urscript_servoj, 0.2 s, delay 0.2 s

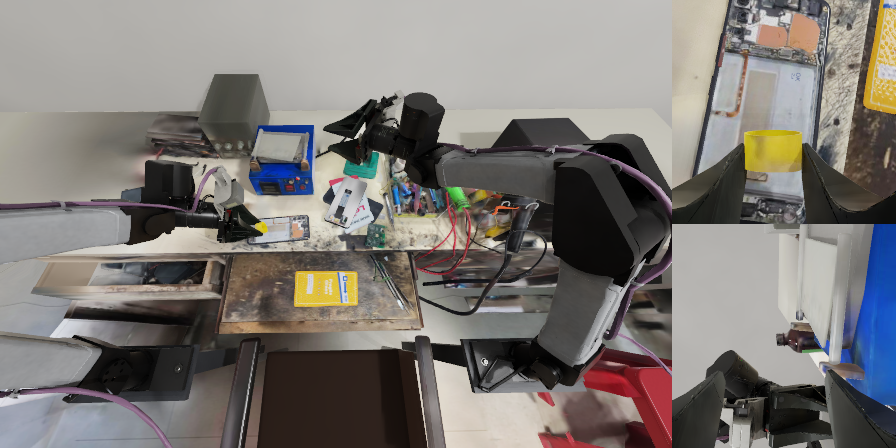R joints 30 126 84 34 -29 80, 467 -6 256, 52 85 -12, 3 -16 -99, 55. L joints -17 97 43 4 52 38, 299 184 128, 15 -87 -47, -97 -21 8, 29. Camera 53 -4 633, 45 -1 -89, -2 -100 1
servoj([0.5174, 2.1987, 1.4662, 0.5993, -0.5051, 1.4008]) # right
rq_move(92) # right
servoj([-0.2938, 1.6900, 0.7516, 0.0683, 0.9070, 0.6607]) # left
rq_move(170) # left

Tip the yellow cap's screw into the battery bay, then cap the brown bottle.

servoj([0.5166, 2.2004, 1.4662, 0.6002, -0.5060, 1.4016]) # right
rq_move(91) # right
servoj([-0.4310, 1.7268, 0.9906, -0.3072, 0.5871, 0.7363]) # left
rq_move(255) # left
